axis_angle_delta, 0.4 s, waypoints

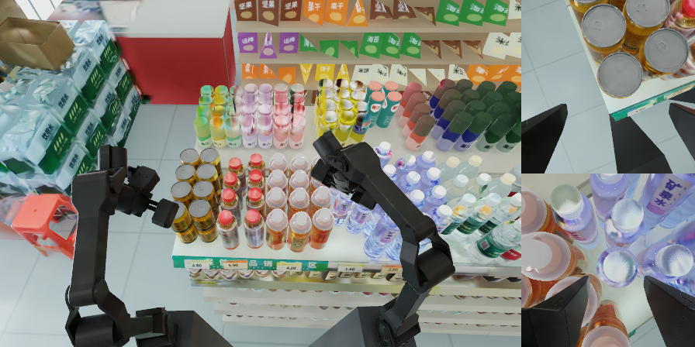R 348 -210 204, 30 -25 -92, -62 -78 1, 47. L 276 311 251, 32 -17 -93, -41 -91 2, 86. Camera -99 26 943, 57 1 -82, -2 -100 -2

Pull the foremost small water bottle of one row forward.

right position: 0.8 -1.2 -2.6; rotation: 0.07 -0.20 -0.98 2.2; gripper: 4.7
left gripper: 8.6
